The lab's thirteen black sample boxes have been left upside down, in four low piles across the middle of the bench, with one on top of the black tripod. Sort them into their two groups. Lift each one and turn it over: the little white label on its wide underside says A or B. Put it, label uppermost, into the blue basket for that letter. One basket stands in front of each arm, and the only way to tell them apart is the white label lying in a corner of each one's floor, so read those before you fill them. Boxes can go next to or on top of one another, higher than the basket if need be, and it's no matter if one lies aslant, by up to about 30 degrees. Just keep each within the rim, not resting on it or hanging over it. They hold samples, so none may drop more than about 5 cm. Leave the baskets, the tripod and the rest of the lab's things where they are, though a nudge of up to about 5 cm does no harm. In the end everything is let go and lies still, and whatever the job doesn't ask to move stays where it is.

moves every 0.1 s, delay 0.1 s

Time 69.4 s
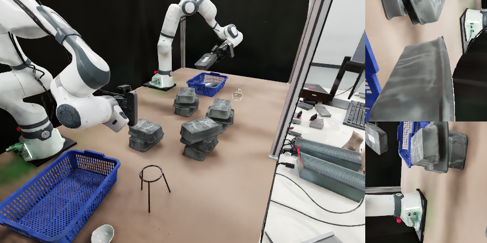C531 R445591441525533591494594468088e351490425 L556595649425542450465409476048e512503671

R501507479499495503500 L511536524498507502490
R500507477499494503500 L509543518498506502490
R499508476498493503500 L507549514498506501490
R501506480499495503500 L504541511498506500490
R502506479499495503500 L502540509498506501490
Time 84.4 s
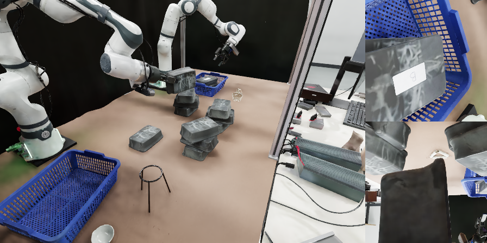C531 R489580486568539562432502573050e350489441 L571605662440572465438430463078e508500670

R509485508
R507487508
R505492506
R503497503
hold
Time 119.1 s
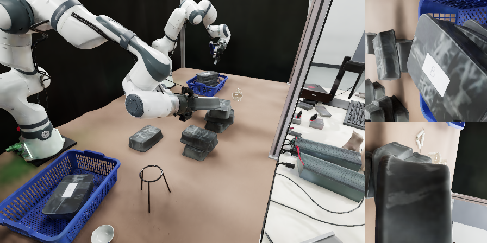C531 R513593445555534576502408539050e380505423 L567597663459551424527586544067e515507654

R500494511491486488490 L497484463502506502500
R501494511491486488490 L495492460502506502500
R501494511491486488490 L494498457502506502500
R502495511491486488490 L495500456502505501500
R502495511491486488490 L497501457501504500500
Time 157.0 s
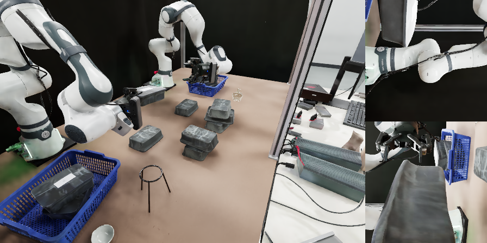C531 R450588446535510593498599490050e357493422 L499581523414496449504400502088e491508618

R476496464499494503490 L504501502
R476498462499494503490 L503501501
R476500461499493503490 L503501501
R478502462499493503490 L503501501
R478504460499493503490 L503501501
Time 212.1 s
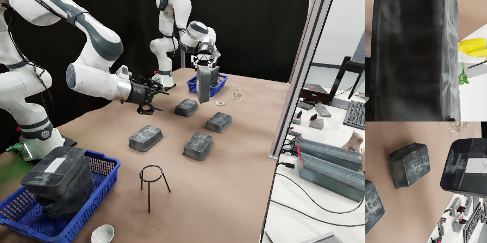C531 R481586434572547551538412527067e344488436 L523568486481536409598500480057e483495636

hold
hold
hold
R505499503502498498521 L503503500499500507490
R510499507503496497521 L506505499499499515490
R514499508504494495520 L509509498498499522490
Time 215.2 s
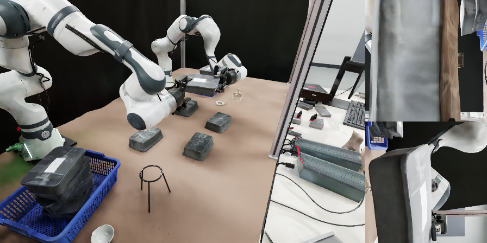C531 R511580461551499586500400498088e381507418 L539583482438491422495600492057e519530620

R525518525499497499500 L500500496
R525519522 L499500496
R525519521 L499501496
R521519516 L499502497
R521519513 L499502497
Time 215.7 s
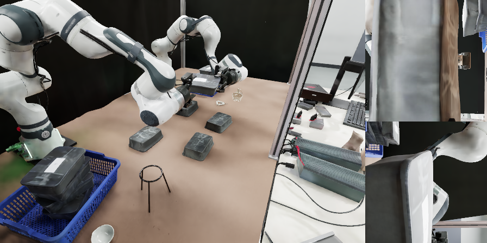C531 R515579469548498588499400499088e385510419 L539583482438490422494599492057e519531619

R520520511 L500502499
R520520510
R519520510
R519520509
R519520508
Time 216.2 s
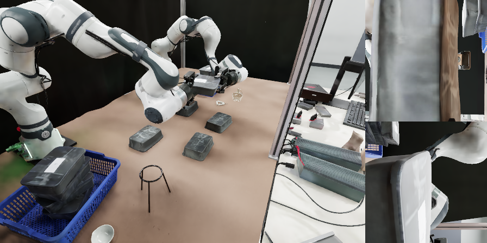C531 R517579473548498588499400499088e387511420 L539583481438490423494599492057e519532619

R518519508
R518519508
R516520506
R515519504
R515519504 L498499499
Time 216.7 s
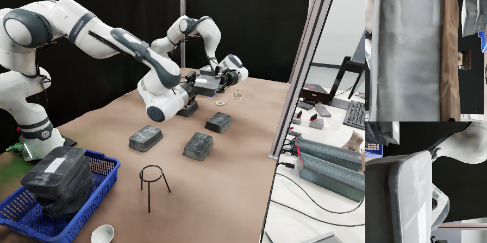C531 R518580475548499588499400499088e388512421 L540584482438490422494600492057e519532619

R514519504 L498499499
R514518504 L498499499
R513517503 L498499499
R510512501 L498499499
R507507499
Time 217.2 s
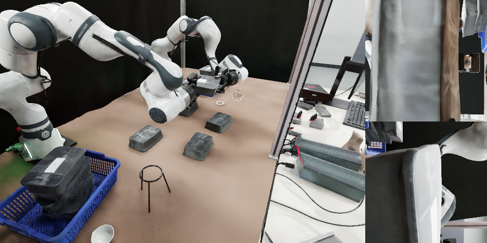C531 R522584476549499587500400499088e390514421 L539583481437490423494600492057e519532619

R502503497
R498500497 L504499501
R496499497 L505499502
R496498498 L505499502
R496498498 L504499501
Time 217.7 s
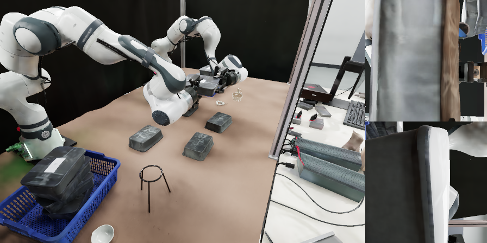C531 R523585476549499587500400499088e392516420 L539583481437490423494600492057e519532618

R495498498 L502499501
R495498498
R495498499
R495499500
R495500501
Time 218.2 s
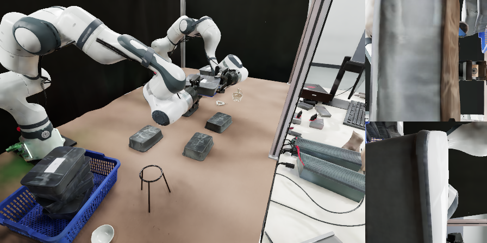C531 R523584476549499587499400499088e392516420 L539583481437490423494600492057e519532619

R495501501
R495501501
R497501500
R498501500
hold
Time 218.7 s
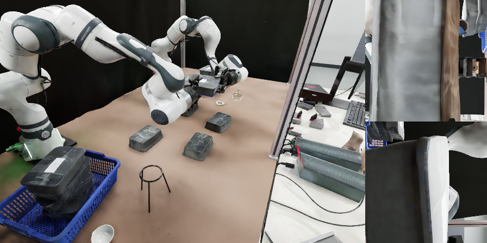C531 R522584476549500587500400499088e391515420 L539583481438490423494600492057e519532619

hold
R500500500500500500460
R500500500500500500460
R500500500500500500460
R500500500500500500460
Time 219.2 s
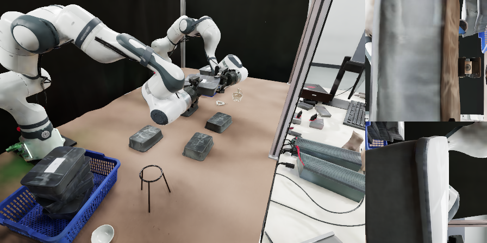C531 R522585475549500587501400500055e391515420 L539583481438490422494599492056e519532619

R501498501500500499460
R501497502500499499460 L499502500
R501497502500499499460 L499502500
R501497502500500499460 L499502500
R501497502 L499502500
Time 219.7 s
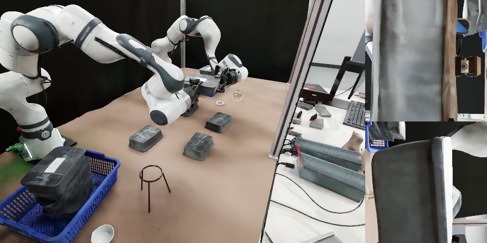C531 R522585475549500587500400500051e391515420 L539583481438490422494599492056e519532619

R501497502 L499502500
R501497502 L499502500
R501497502 L499502500
R501497502 L499502500
R501497502 L499502500
R501497502 L499502500
R501497501 L499502500
R501497501 L499502500
R501497501 L499502500
R501498501 L499502500
R501498501 L499502500
R501498501 L499502500
R501498501 L499502500
R501498501 L499502499
R501498501 L499502499
R501498501 L499502499
R501498501 L499502499500500500532
R501498501 L499502499500500500532
R501498500 L499502499500500500532
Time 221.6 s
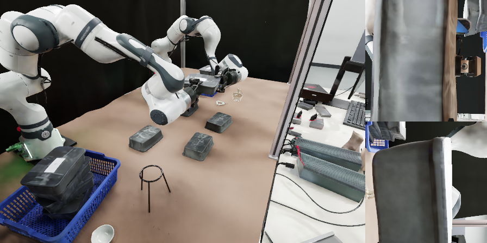C531 R522585476549500587499400500051e391515421 L539583482438490422493599492062e519532619

L500502499500500500526
R500503496 L502500499500500499513
R500506493 L505498499
R500507493 L506498499
R500507493 L506498499
R500507494 L505498499
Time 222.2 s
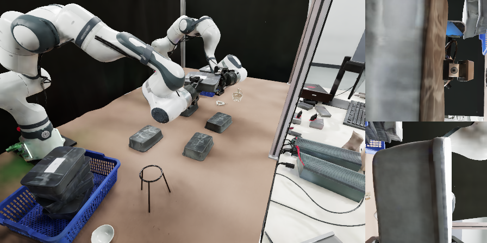C531 R522583477549499587498400500051e391515421 L538584481438490422493599493088e519532619

R499506496 L504497499
R499506499 L502497499
R498505501 L500497499
R498504502 L503499504
R499503502 L506500509
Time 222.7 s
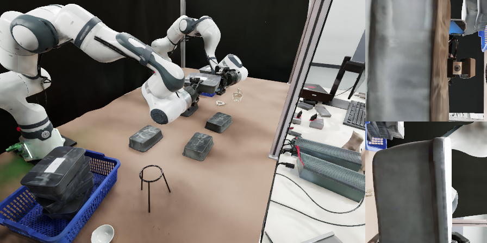C531 R522584475550499587499400500051e391515420 L540583481438490422494600492088e519532619

R496502495 L515501520
R493501488 L522500530
R483497479500495501490 L517500532
R472492472499491501490 L509501529501502500500
R464490469497488502490 L499503524503503499500
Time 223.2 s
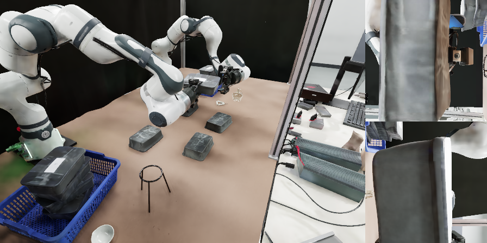C531 R519584471547498588499400498051e390515419 L548584488439490421495600492088e521532621

R459488467495486502490 L492504521504503498500
R457487469494485502490 L489502521504503498500
R456487472494485502490 L490501523504503498500
R457488473493486502490 L488502523504502497500
R457489473493485502490 L485503522505502497500
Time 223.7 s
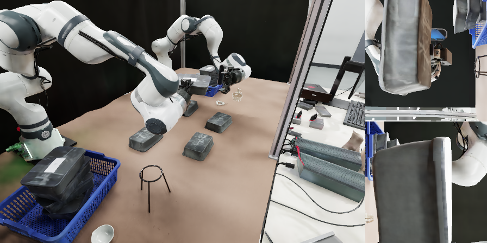C531 R505579457530500595500400500051e386513413 L548586492438495421497600496088e521529623

R458490473493485502490 L483504520505502497500
R459490471493485502490 L479505517506502496500
R461491470493485502490 L477507514506502495500
R463491469493486502490 L476508511507501495500
R463492469493485502490 L474509510507501494500
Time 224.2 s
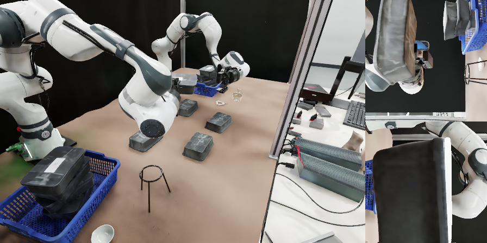C531 R491575448515503599500400503051e383511409 L544588494437500422500600500088e519525624

R463494468493485502490 L473509509507501494500
R463495468493485502490 L474509510507501494500
R464497467493485501490 L474509510507501494500
R464498466493484501490 L475510511507501494500
R465500466493484501490 L475510511507501494500
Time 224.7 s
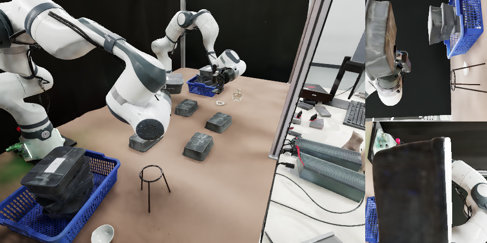C531 R477571437498506600499400506051e381511406 L537591494437508423506600506088e515521624

R466503464493484501490 L475510511507501494500
R466505463494484500490 L475510511507501494500
R467507463494484500490 L475509511507501494500
R467509462494484499490 L475509512507502494500
R466510461494484498490 L475509512508502494500
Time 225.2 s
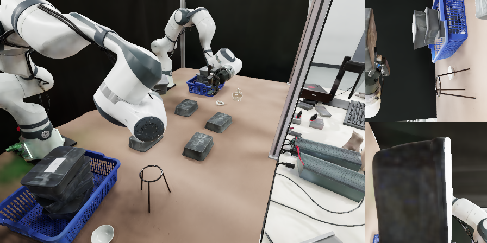C531 R462568425481510598499401510051e380513402 L530594494438516424511599512088e511517624

R466510461494484498490 L476509512507501495500
R466510460495484498490 L476509512507501495500
R466510460495484498490 L475509512508501495500
R466511460495484498490 L476509512508501495500
R466512459494484498490 L476509512508501495500
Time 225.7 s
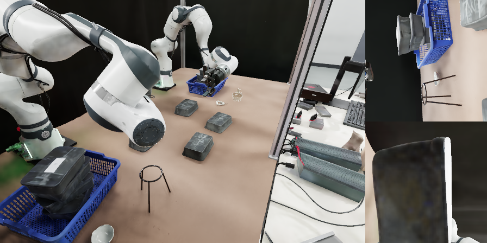C531 R448569414464513592495401512051e381517398 L524598494438524425516597518088e507513624

R466512459494484498490 L476508512508501495500
R466512459495484497490 L476508512508501495500
R466511459495484497490 L476508512508501495500
R465511458495484498490 L476508512508501495500
R466511459495484498490 L476508513508501496500
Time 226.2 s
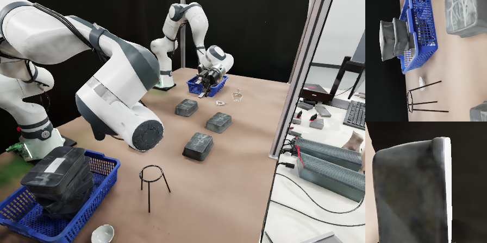C531 R433571400447518583490402515051e382520395 L517601494440533427523594524088e502510624

R466511458495484498490 L476508513508501496500
R466510458495484498490 L476508513509501496500
R466509459496485498490 L476507512509501496500
R466508459496485497490 L476507512509501496500
R465507458496485497490 L476507512508501496500
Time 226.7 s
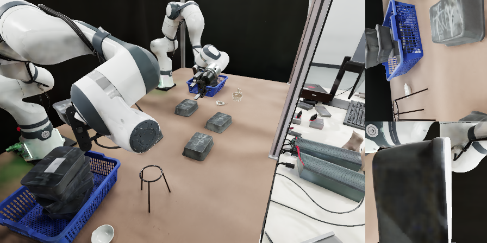C531 R420574388434522572484402516051e382521394 L510604494441541430529591529088e498508623

R465506459496484498490 L476507512508500496500
R464505460497484498490 L476508513508500496500
R463504461497484497490 L475508513509501496500
R463503463497485497490 L476507513509501497500
R462509465496486497490 L475507512509501496500
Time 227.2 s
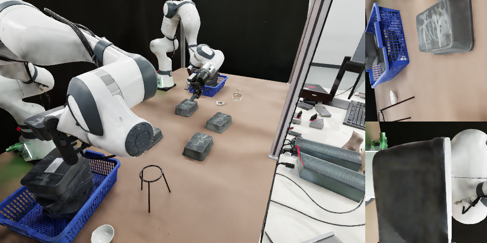C531 R409576376424524560480403514051e381520393 L504607494443548433533588534088e494506623

R462516467496486497490 L475507512509500496500
R467516473496487497490 L477506512508500496500
R474522481497490498490 L476506513508500496500
R481525487497492499490 L477507513508500496500
R485525489497493499490 L479506513507500497500
